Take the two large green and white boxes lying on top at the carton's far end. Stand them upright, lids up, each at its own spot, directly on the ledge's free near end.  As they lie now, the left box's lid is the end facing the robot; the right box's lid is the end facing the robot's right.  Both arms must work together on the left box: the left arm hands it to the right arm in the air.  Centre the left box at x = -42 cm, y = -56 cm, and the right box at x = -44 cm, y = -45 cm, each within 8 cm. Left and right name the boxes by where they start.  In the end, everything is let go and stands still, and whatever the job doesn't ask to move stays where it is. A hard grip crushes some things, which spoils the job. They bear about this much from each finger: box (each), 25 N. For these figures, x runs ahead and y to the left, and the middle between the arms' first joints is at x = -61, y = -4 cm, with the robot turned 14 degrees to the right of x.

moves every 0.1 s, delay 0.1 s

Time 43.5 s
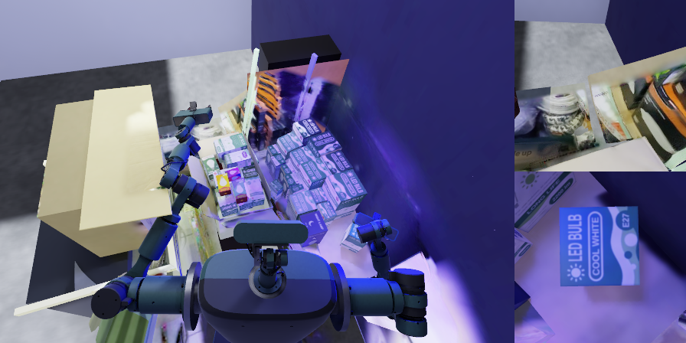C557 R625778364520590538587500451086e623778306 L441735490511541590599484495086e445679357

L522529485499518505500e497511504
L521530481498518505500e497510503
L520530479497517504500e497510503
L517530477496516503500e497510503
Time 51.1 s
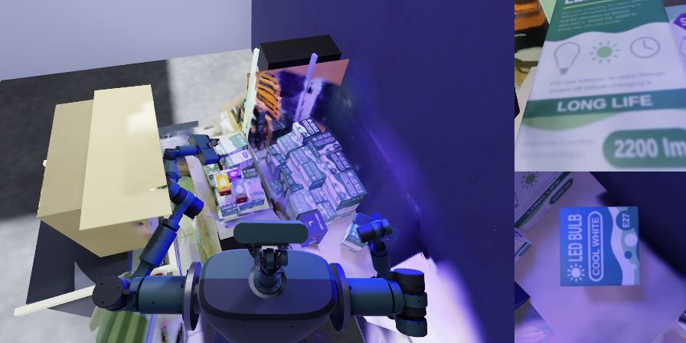C557 R625778364520590538587500451086e623778306 L466773462568554550550517415086e439706362

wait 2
L500501501501500501500
L500503502
L499503504
L498502504
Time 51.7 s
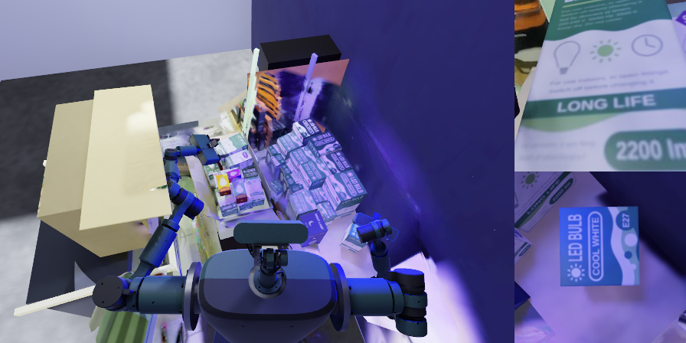C557 R625778364520590538587500451086e623778306 L466773463567554551550518415086e439706362

L497501504
L498502502499500499500
L498503501
L499504501498500499500
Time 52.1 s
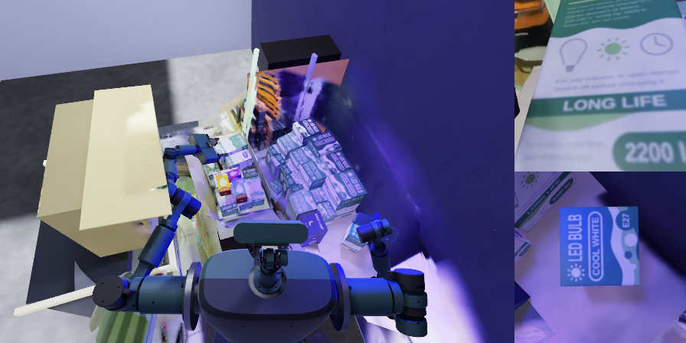C557 R625778364520590538587500451086e623778306 L465774464568553550550516415086e435708362

L500504501497500499500
L499504500497500499500
L499503500498500499500
L499503500
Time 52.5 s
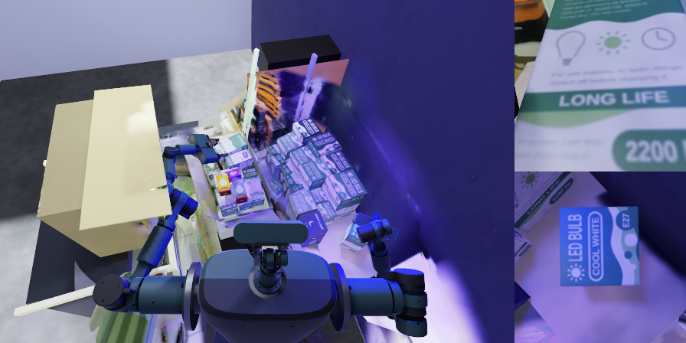C557 R625778364520590538587500451086e623778306 L465775465569554548550512414086e432710363

L500503500
L500503500
L500503500
L500503500499500500500
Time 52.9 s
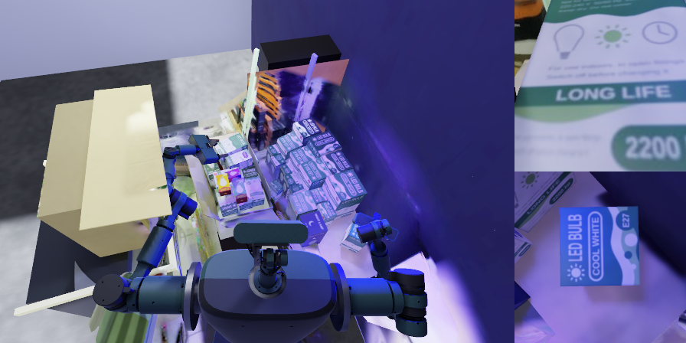C557 R625778364520590538587500451086e623778306 L465776464569554548551511414086e431711363

L500503500
L499503500
L500503500
L500502500
